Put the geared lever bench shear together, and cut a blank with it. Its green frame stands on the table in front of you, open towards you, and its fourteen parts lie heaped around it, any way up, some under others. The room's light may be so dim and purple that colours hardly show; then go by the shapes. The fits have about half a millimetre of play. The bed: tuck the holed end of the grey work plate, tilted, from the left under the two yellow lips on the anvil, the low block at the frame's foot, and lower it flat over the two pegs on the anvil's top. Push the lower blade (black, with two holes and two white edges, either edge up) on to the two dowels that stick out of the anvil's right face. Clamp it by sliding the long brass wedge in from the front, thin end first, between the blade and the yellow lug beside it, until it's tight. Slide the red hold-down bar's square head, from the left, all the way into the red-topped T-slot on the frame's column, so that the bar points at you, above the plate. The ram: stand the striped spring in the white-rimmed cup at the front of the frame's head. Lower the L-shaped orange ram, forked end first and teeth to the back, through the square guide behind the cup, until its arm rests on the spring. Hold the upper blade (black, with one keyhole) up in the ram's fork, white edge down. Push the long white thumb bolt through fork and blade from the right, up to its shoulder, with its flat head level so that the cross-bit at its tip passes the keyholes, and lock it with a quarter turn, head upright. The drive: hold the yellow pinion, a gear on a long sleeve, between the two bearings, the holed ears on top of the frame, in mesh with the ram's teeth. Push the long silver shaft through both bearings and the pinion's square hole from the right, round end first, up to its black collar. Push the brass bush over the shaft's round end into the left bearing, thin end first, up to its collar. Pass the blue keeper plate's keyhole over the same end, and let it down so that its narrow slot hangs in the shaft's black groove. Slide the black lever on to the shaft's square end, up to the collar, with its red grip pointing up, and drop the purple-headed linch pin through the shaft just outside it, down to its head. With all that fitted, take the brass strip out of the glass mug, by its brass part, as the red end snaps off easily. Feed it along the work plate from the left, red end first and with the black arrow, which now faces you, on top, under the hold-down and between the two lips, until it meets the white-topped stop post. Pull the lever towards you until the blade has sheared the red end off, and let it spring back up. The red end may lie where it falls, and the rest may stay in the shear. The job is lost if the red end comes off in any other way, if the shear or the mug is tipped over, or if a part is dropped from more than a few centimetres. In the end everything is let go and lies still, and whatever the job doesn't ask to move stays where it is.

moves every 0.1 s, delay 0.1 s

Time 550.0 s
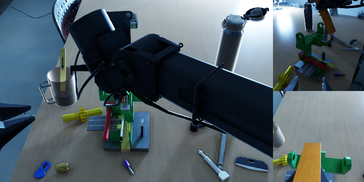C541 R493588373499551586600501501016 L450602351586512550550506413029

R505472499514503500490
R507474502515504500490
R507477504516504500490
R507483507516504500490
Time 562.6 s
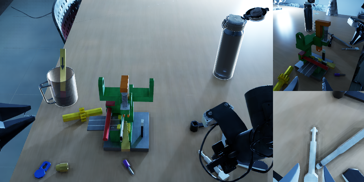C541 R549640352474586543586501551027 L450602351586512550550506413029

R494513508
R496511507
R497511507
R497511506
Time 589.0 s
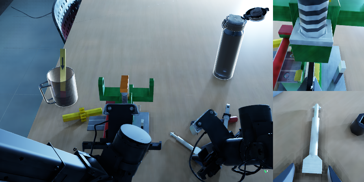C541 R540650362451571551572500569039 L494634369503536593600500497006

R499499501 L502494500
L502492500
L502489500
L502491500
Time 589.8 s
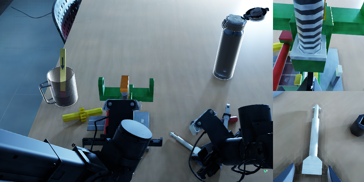C541 R540650362451571551572500569039 L495630369503536593600500496006

L501495500
R500499500500499500461 L501496500
R500499501500499500461 L501495500
R500500500500499500475 L501495500
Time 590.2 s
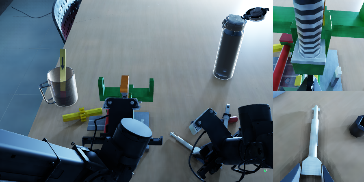C541 R540650363451570551572500569021 L495630369503537593600501496006

R500501499500499500479 L501495500
R500501499500499500479 L501497500
R500501499500500500479
hold
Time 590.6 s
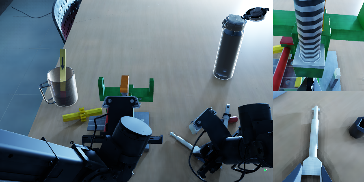C541 R540650363451571551572500569021 L495629369504536593600500496006

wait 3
R500488499
R501477499
R497466503500496500490
R493463506500491500490
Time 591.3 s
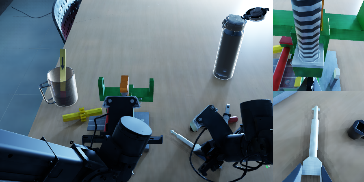C541 R540643363450570551571500570021 L495629369504536593600500496006

R487469505499484500490
R483476504499480499490
R483483504499479499490
R483486503499480499490
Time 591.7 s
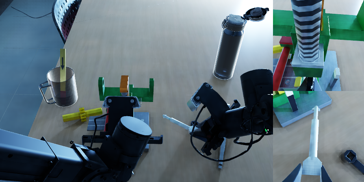C541 R535633367441571540555499583021 L495629369504536593600500496006

R484488503499482499490
R485490502499483500490
R486492501499484500490
R487493501499484500490
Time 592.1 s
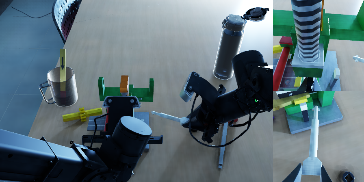C541 R530629370435571527537499593021 L495629369504536593600500496006

R485493502499484500490
R485494502499484500490
R490496499499489500490
R491497498499490501490
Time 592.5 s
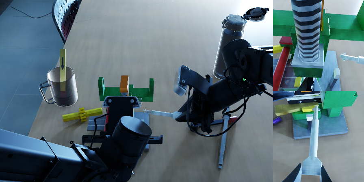C541 R526627372432572516522499598021 L495629369504536593600500496006

R491497500499490501490
R491497500499490501490
R491498497499493501490
R491498497499495501490
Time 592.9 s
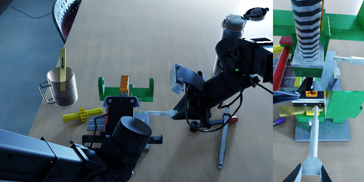C541 R524627373431572508510499599021 L495629369504536593600500496006

R489498498499495501490
R489497498499495501490
R492498497498497501490
R495497497
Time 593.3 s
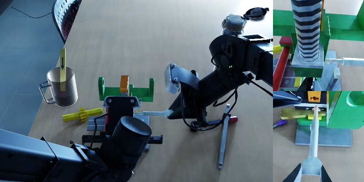C541 R521627374431572505506499600021 L495629369504536593600500496006

R497498497
R498497497
R498497497
R497498497
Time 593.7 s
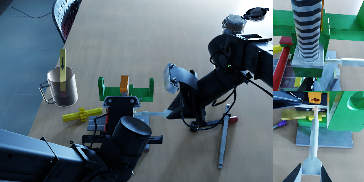C541 R520627374431572504506499600021 L495629369504536593600500496006

R498498498
R499499499
hold
hold
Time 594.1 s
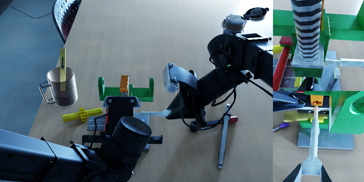C541 R520627373430571504505500600021 L495629369504536593600500496006

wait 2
R499500500501500501490 L500499500
R499499501 L498499501499500501495
R498499501
R497498501
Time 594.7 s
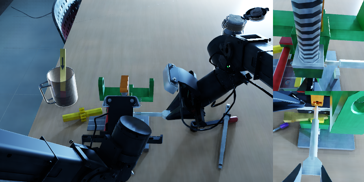C541 R520627373430571504505500600021 L495629369504537593600500495006

R494498501501499501490
R493498500
R495499500
R497500501
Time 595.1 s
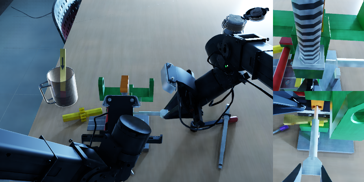C541 R518626373429570504504499600021 L495629369504538593600501495006

hold
hold
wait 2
R497500500
R495500500
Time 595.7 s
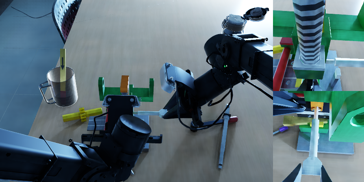C541 R517626373429570504504499600021 L494629369504537593600501495006

R494500500
R494500500
R494500500
R494500500
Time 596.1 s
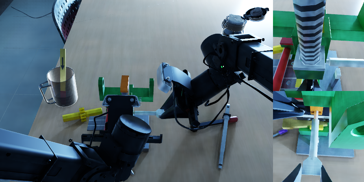C541 R515626373429570504504499600021 L494629369504537593600501495006

R494499500
R494499499
R493499499
R493499500
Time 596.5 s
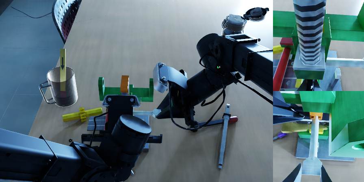C541 R513626373429570504504499600021 L494629369504537593600501495006

R496499500
hold
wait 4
L499500500500500500514
L499500500500500500509
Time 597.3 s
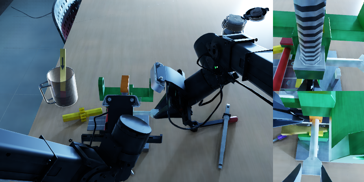C541 R512626373429570504504499600021 L494629369504537593600501496007

L500500500500501500506
L503501499
L503501499
L503501499
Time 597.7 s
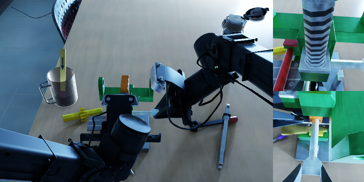C541 R512626373429570504504499600021 L494628369503537593600501496015

R499500500505500500490 L502498492
R500500500510500500490 L501494484
R500500500515500498490 L499490477
R500499500517500497490 L495489474500502500500
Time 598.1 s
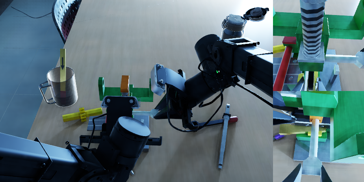C541 R512626373429570509505492600021 L494627366505537593600501494015

R500500500518500498490 L483487480502507500500
R500500501518499499490 L474484486503512499500
R500500501517499499490 L471480492505517498500
R500500501517500499490 L473479492506519498500
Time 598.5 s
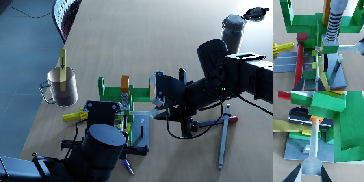C541 R512626374430567526505469595021 L485620358517534592598499482015

R500500500512500499490 L485486494504514499500
R500500501513500499490 L485488495504515500500
R500500500515499499490 L479488494505519500500
R500499501518500498490 L474486494506521499500
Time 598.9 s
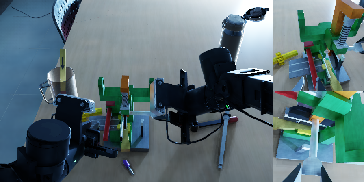C541 R512626374431562537505453588021 L475615356535529589593499464015

R500499501519500499490 L477485493507523498500
R500500501519500499490 L478488492506524499500
R500499501519499499490 L478488492506524499500
R500499501519500498490 L479490491506524499500
